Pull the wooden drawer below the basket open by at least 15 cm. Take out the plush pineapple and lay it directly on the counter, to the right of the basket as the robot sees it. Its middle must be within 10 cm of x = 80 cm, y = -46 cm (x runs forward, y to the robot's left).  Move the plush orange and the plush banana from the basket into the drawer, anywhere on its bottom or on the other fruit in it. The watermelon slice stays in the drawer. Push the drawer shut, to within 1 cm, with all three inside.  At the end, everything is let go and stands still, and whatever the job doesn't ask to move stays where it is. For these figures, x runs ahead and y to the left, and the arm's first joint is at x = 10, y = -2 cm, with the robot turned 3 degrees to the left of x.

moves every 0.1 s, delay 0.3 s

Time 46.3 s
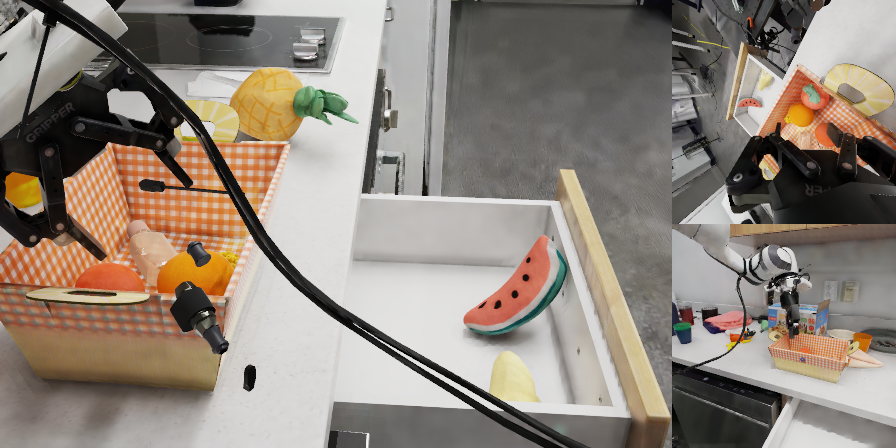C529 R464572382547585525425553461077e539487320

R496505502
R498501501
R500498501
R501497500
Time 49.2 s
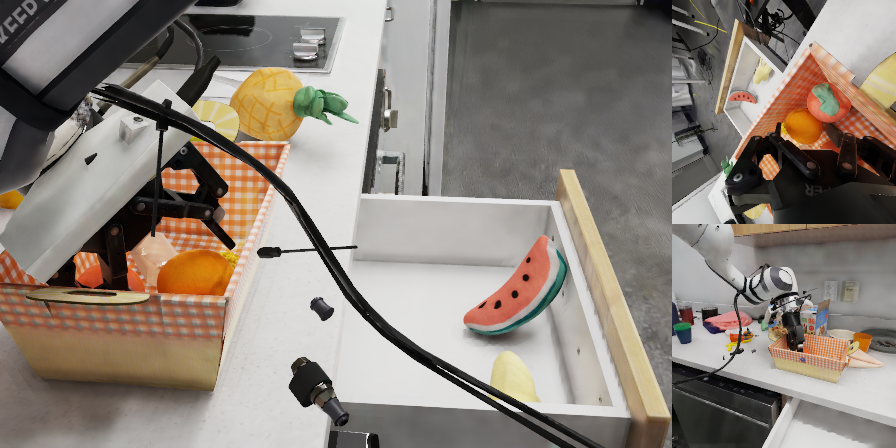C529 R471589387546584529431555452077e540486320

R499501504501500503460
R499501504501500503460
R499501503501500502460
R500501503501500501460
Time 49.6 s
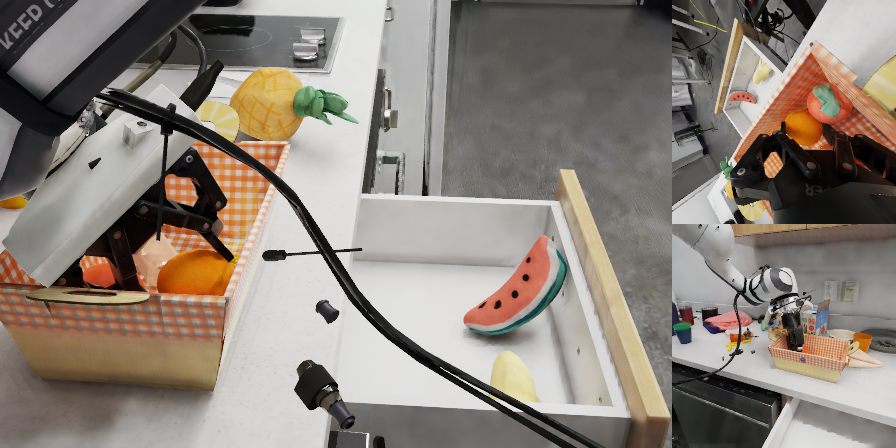C529 R471590387546584529431554452052e540486320

R500501503501501501460
R500501502501501500460
hold
hold
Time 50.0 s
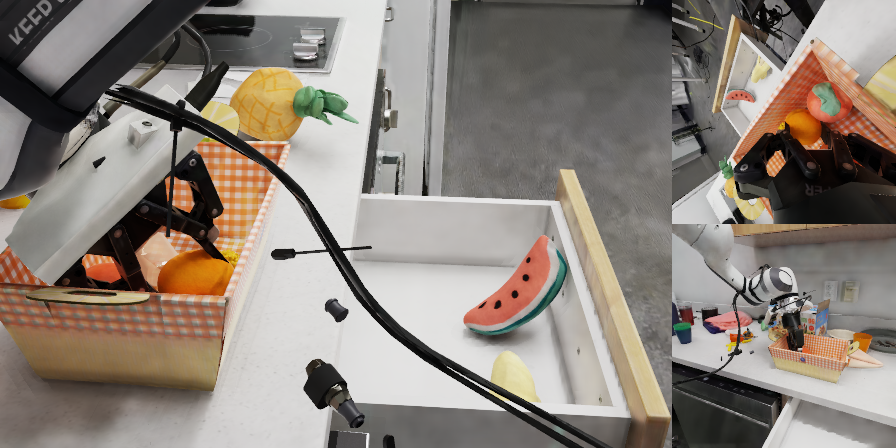C529 R471590388544585529430553452051e541485320

hold
hold
hold
hold
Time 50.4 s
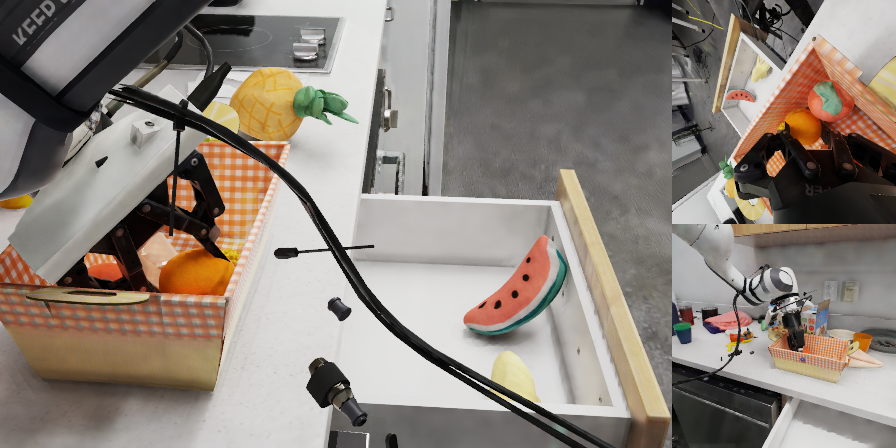C529 R471590388544585529430553452051e541485321

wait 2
R498492500
R496483501
R495465500495498507490
R495448500489497514490
R499430498482495523490
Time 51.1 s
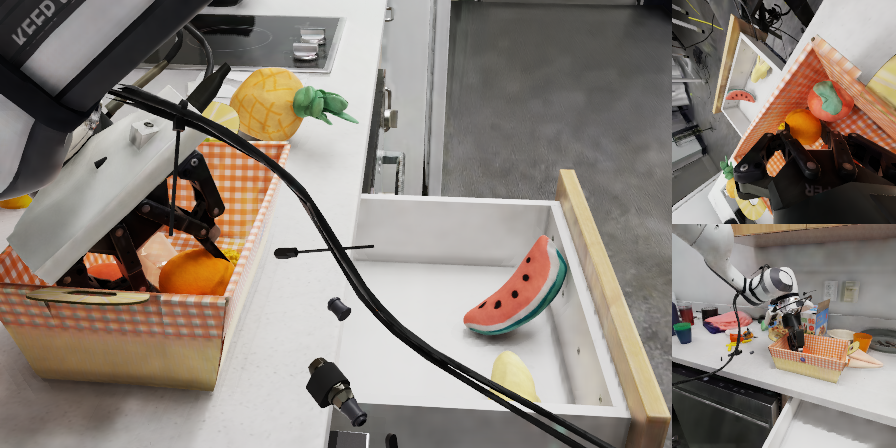C529 R470590388544585530429553453051e542484321

R504421496476494530490
R517429498475492529490
R528441498477490527490
R547465502482483518490
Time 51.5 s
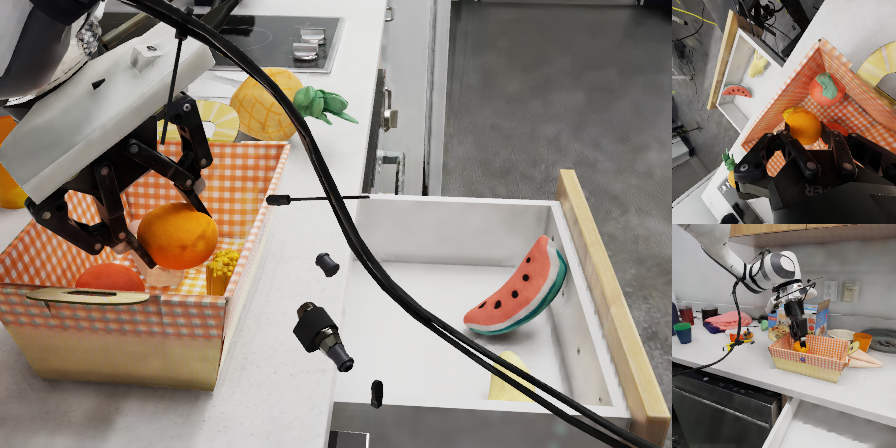C529 R467574390529593522423537447051e550476323

R561484506488478512490
R573500511491474508490
R579506515493472506490
R584508519495471505490
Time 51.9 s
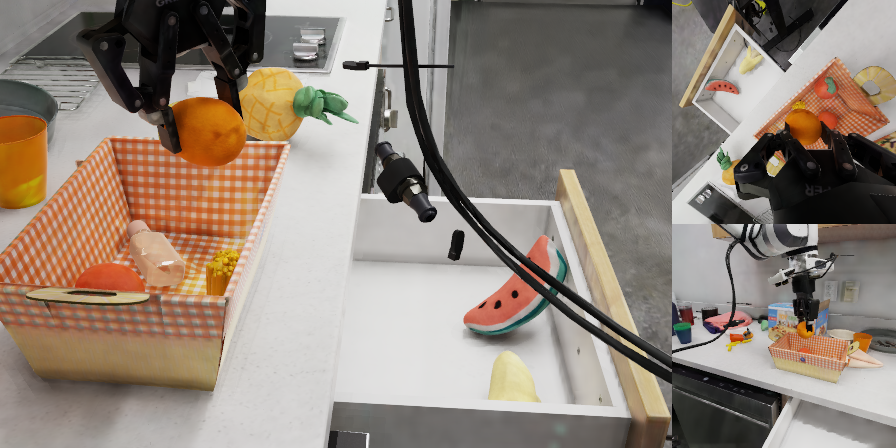C529 R478559395509599507426511434051e569463327

R586507523497471505490
R582515523497469506490
R578523522497467506490
R562542519499475509490
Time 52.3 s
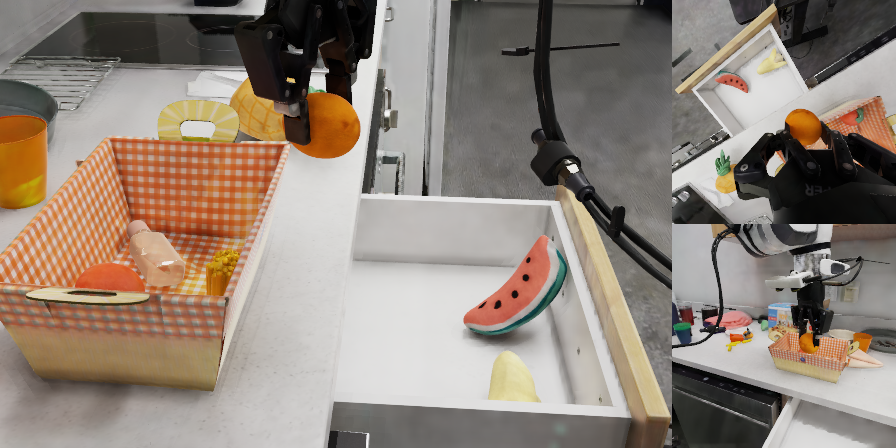C529 R502563403506600502445505417051e584458328

R548558517501484511490
R526572511501491512490
R511581507501495512490
R500583509502497511490
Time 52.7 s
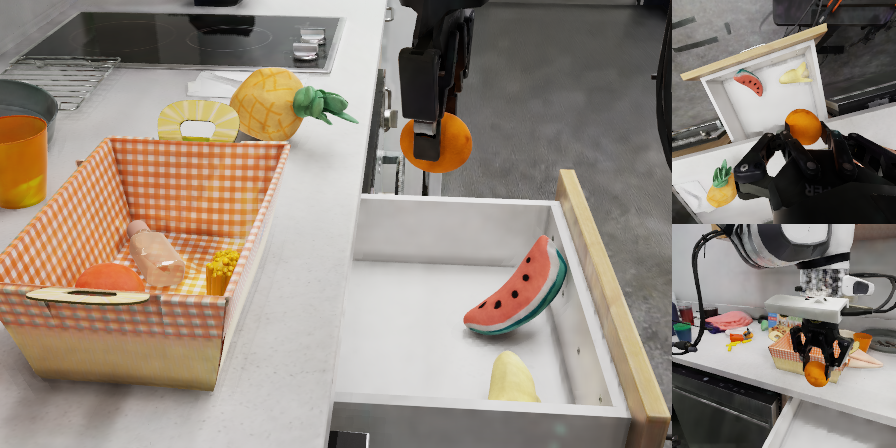C529 R523574411500600501467500406051e592456330

R496585513503498509490
R491586515503498505490
R488587516503498502490
R485576516502498501490
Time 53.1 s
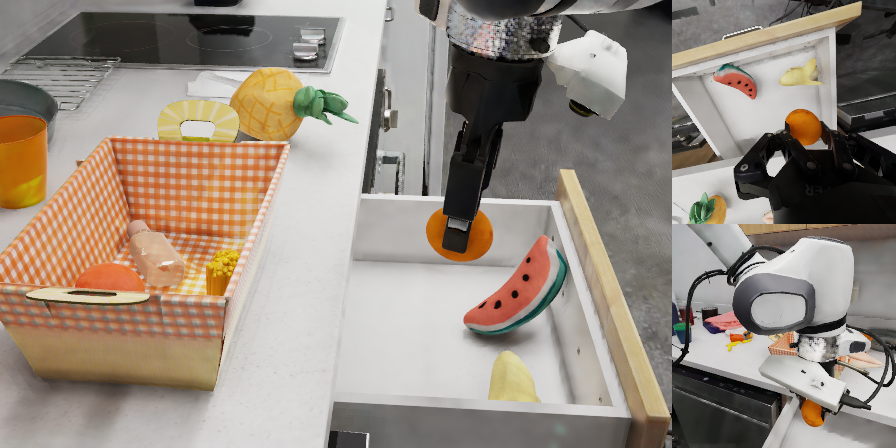C529 R526598410487599499470495405051e583460334

R482566517502498501490
R484548518502498502490
R485535518502498503490
R488524516501499503490
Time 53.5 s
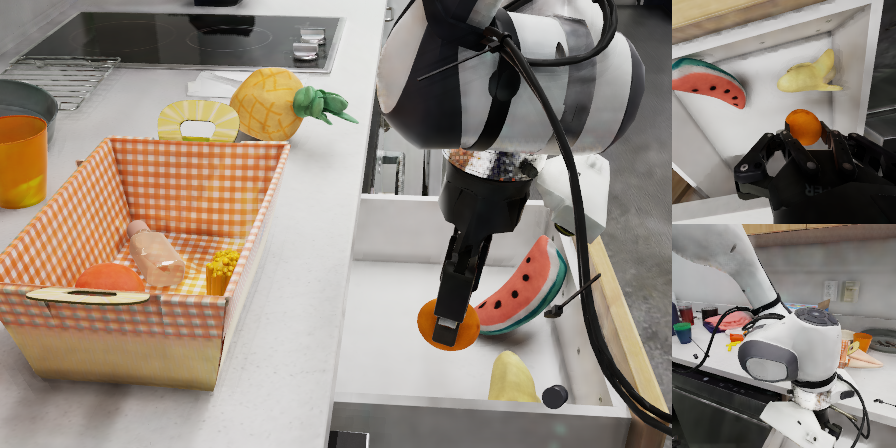C529 R525622409487599500470496405051e566469342

R490518515501499503490
R492511513501499503490
R493506512502499503490
R493503511502500503524
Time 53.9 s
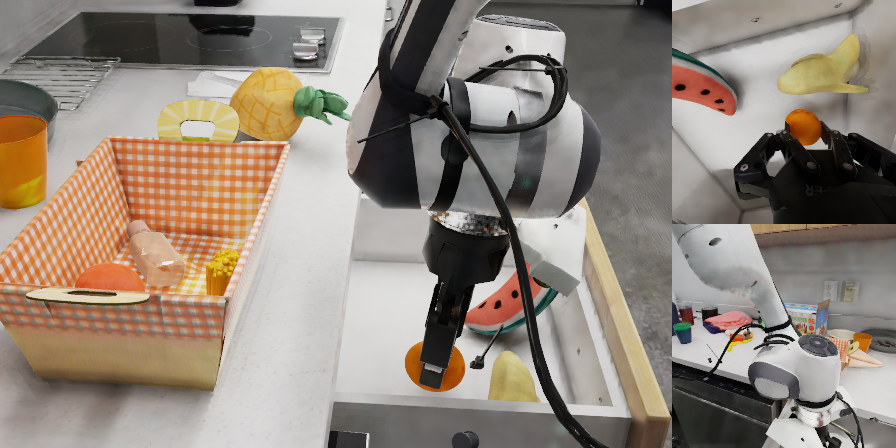C529 R523632411487599500471496404051e560476348

R494502510502500503524
R494502509501499503524
R495502509501499502517
R496501508501499502507
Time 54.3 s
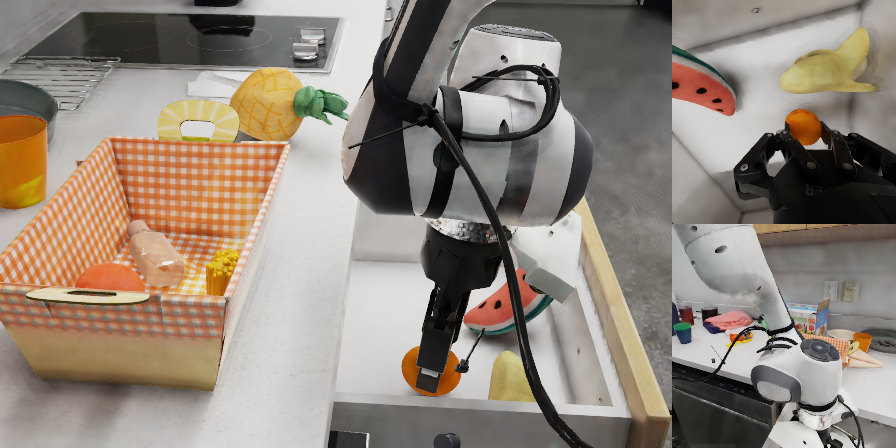C529 R522633412487599500471496404059e559478350

R497500506
R498500503
hold
hold
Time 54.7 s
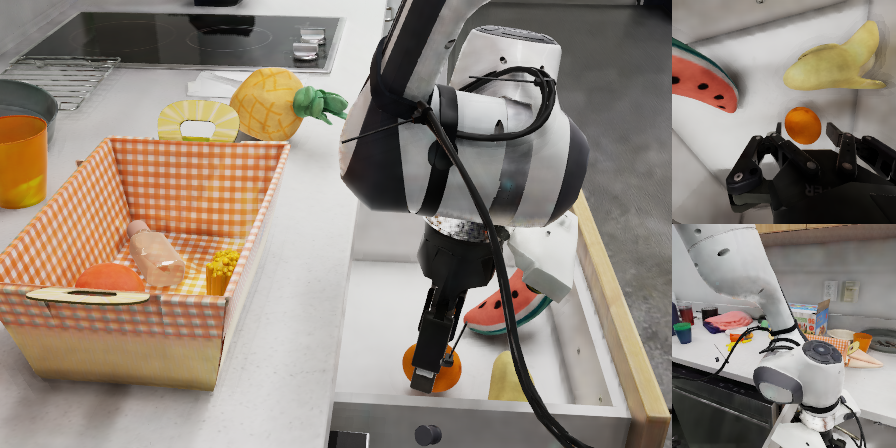C529 R521633414485599501472497404076e559479351

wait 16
R502490499500500498500
R503480499500499497500
R506454498499497494500
R508431494498496492500
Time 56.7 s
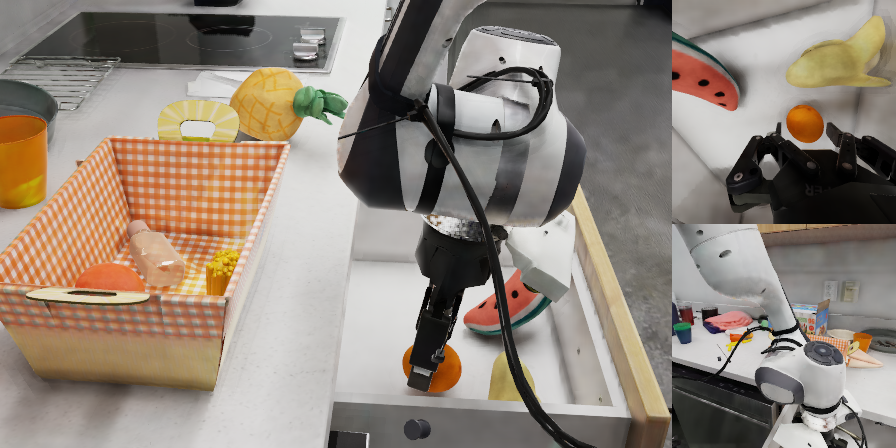C529 R521633414484599501472497404076e559478350

R516417488496495490500
R524413483496495490500
R546432476495496490500
R564452472495496490500
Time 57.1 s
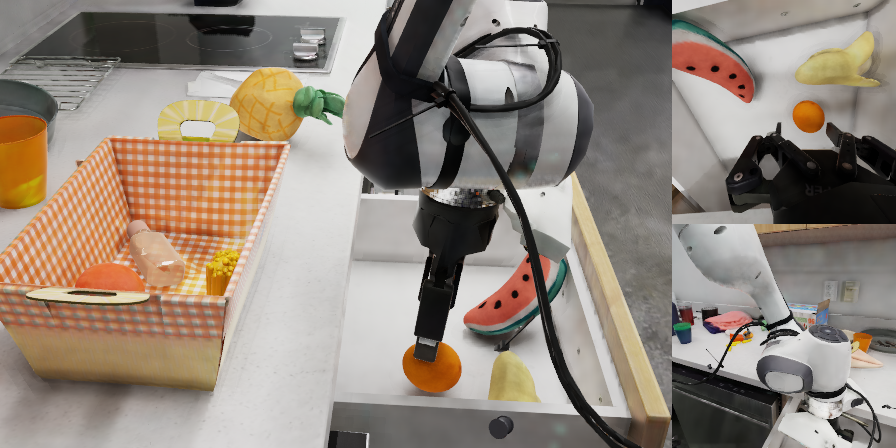C529 R522620417492600503478501403076e563472344

R582474468496496489500
R590487467496496489500
R592492465496496490500
R590493466497496491500
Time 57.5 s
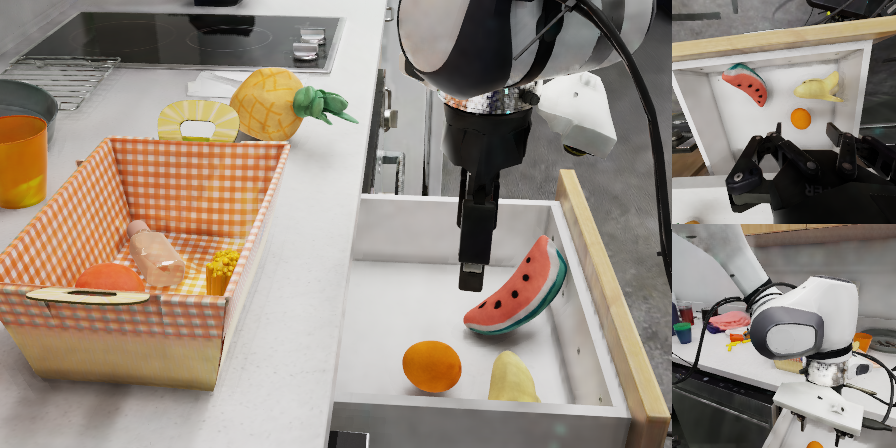C529 R537603414503600501484502401076e578462336

R576496471497496492500
R564500475498497494500
R540517483499499496500
R523533491
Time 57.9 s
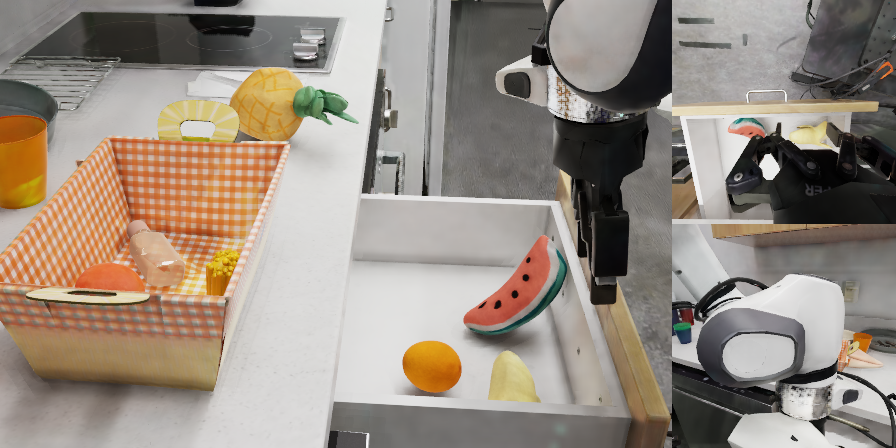C529 R565604406516599499491501400076e592457334

R509538499
R504540505501500497500
R498530509501499496500
R494519511501499496500
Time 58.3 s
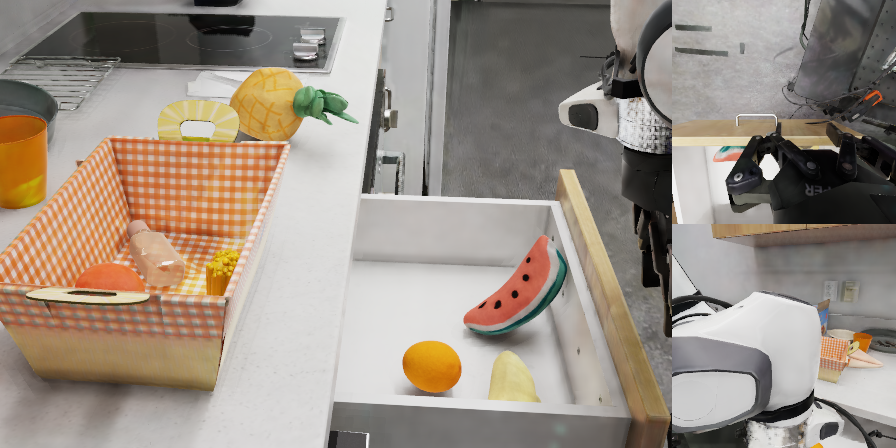C529 R574610400516599498491499400076e595457334

R490509513501499497500
R487502514
R485499514
R482498513
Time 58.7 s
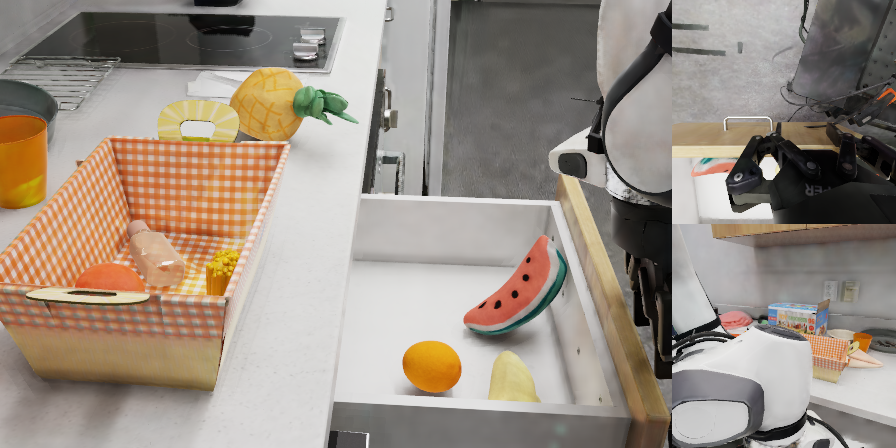C529 R572618400519598498492500400076e584460337

R467498513501500505500
R454499515501500510500
R439500516502500514500
R430500517503500517500
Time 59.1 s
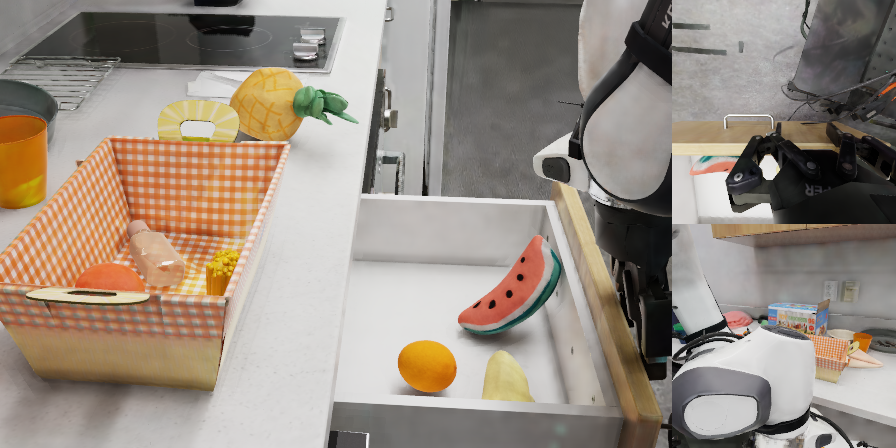C529 R568618400518598498492500400076e581461338

R427500518503500518500
R426500517503500519500
R432500517503499520500
R437501516503499521500
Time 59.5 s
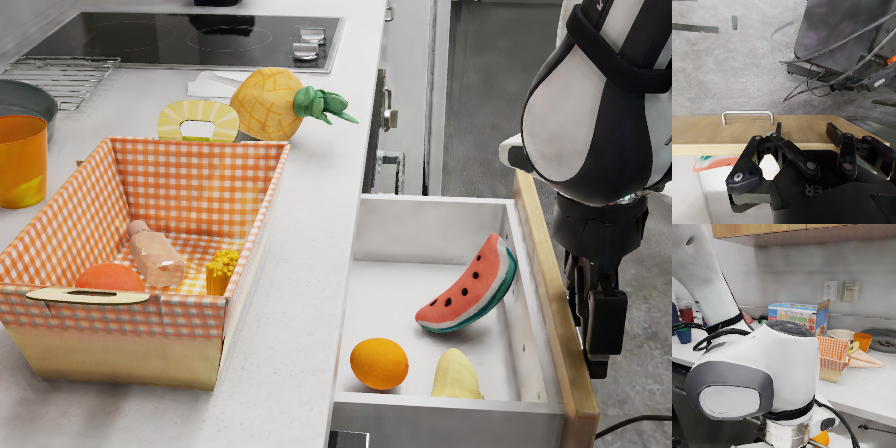C529 R552619402502600499491499400076e579462340

R442501516502499521500
R445501515502500521500
R445501515502500522500
R442501515502500522500
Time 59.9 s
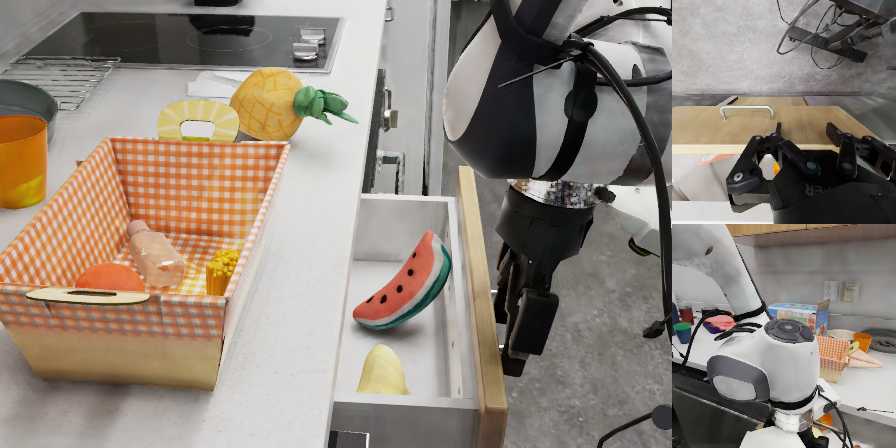C529 R534619403481598502492500400076e577464344

R439501516502499523500
R435501516502499524500
R439501515501499522500
R444501515500499520500
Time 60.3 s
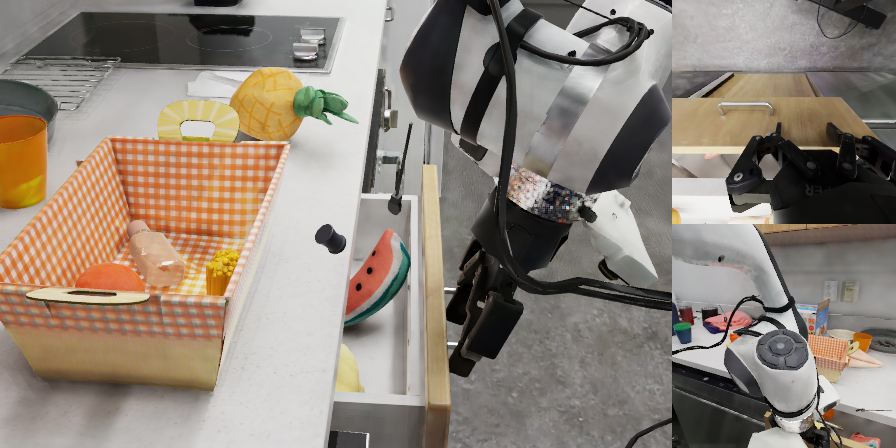C529 R523619404462592504491501400076e578467350

R452500514500499514500
R458499513500499510500
R462498511500499507500
R464497509499500506500
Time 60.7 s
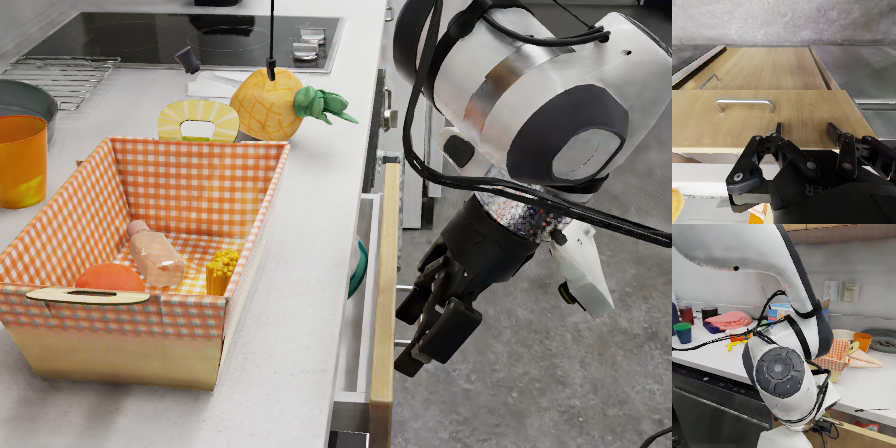C529 R511620406448585505491501400076e577471356

R470497508499500505500
R475497508500500504500
R479497507500500504500
R482497506499501504500
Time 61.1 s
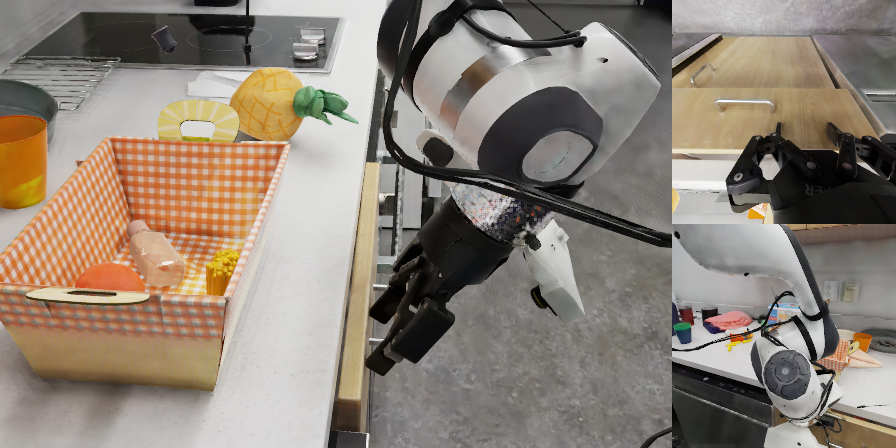C529 R506620407446584505492501400076e576473358

R483497506499500503500
R483497505500500503500
R484497505499500503500
R486498503
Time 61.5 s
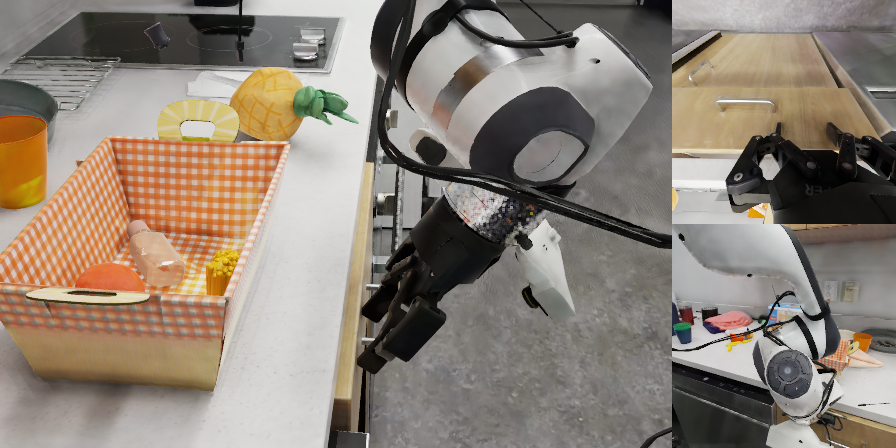C529 R505620407445583505492501400076e576473358

R491498502
R496499500
hold
hold
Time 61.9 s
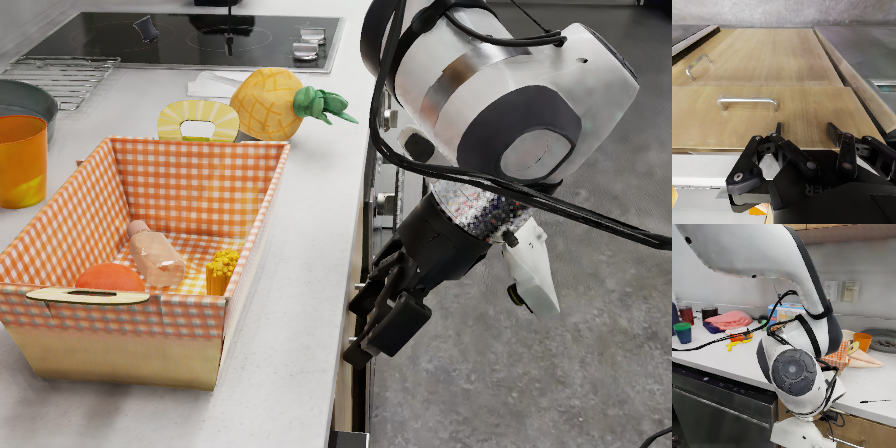C529 R501620409444582505492501400076e575474359

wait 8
R505492499
R512484498
R527468497500500501513
R542452495500500501513
R548450493500500500510
R551456488
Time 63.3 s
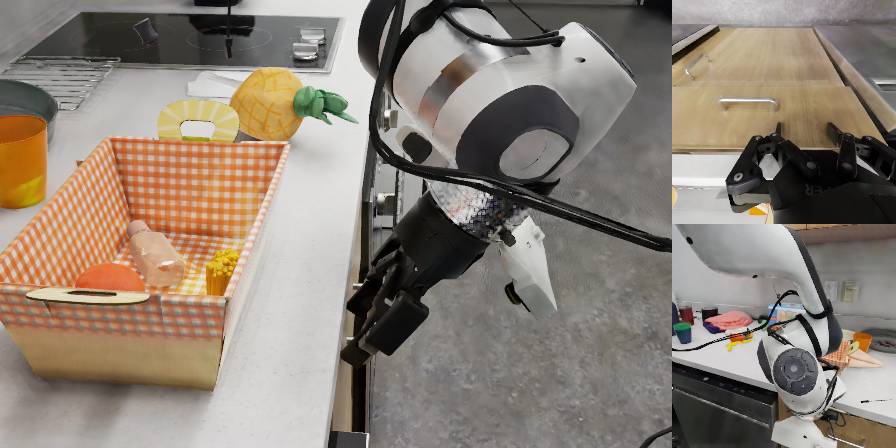C529 R501619409443582505492500400079e576472357

R542472485
R533486483
R527495485
R523500487
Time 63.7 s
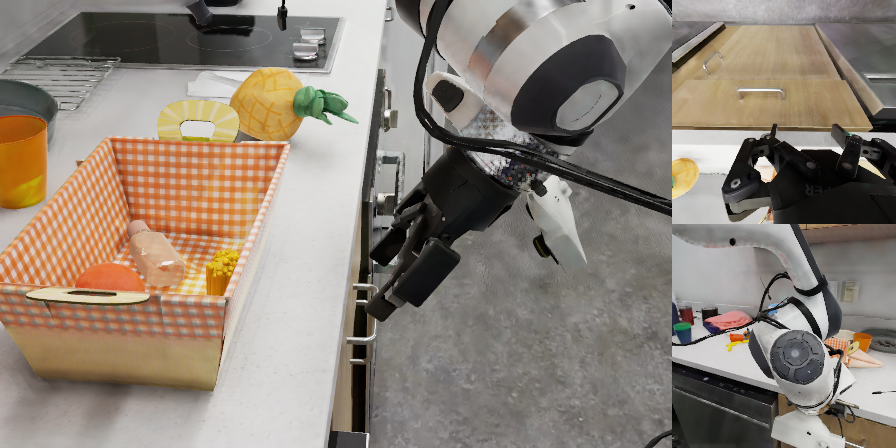C529 R508606411441581506492501400088e582466351

R522501490
R521501491
R518499493
R513498495
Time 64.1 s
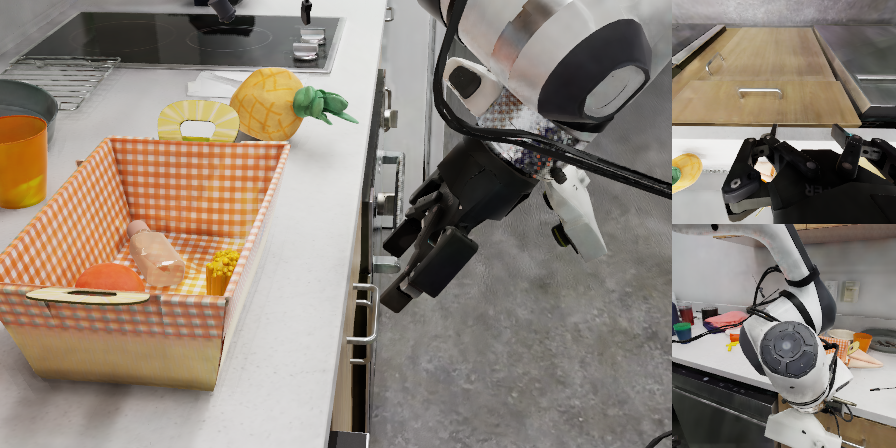C529 R510605409442581505492501400088e584464347

R507497497
R502498499
hold
R498501501
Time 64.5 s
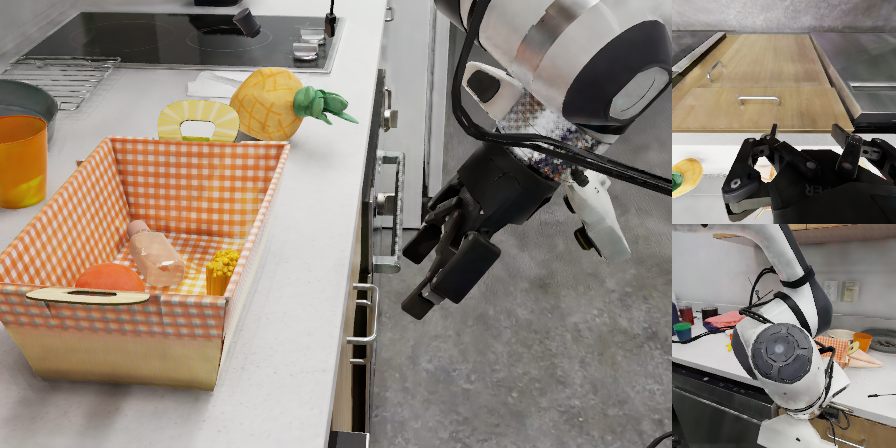C529 R514605407443582505492500400088e585463346

R498502501
R498502501
R498502501
R498502501
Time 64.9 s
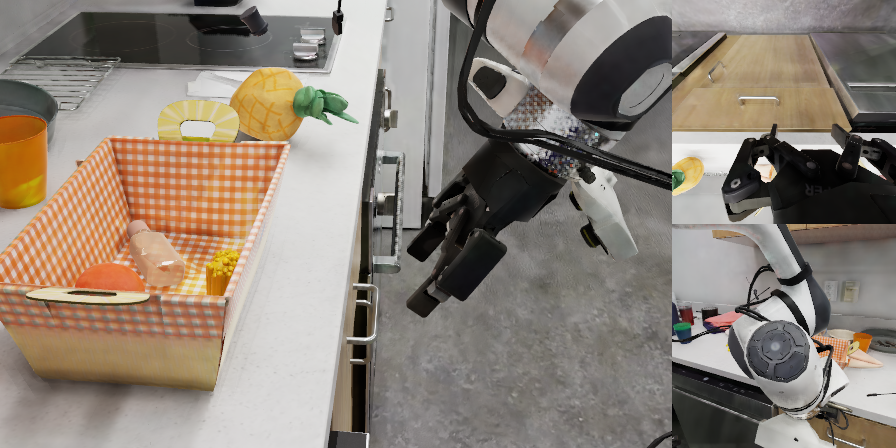C529 R515604407443582505492500400088e585462345

R498502501
R498502501
R498502501
R498502501
R498502501
R498501501
R498501502
R498500501
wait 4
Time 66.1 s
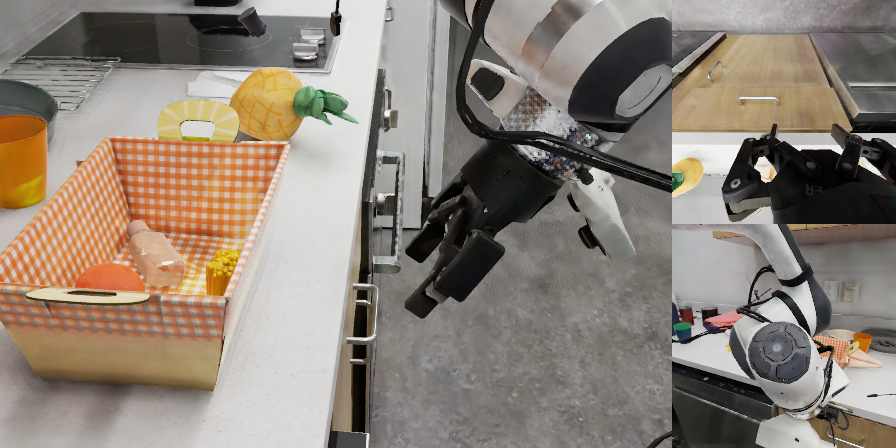C529 R514605407443582505492500400088e585462345

hold
hold
hold
hold
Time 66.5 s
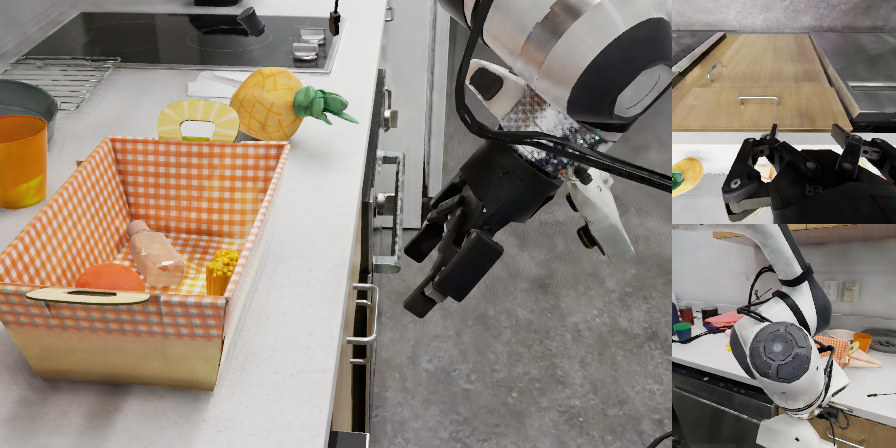C529 R514605407443582504492500400088e585462345

done
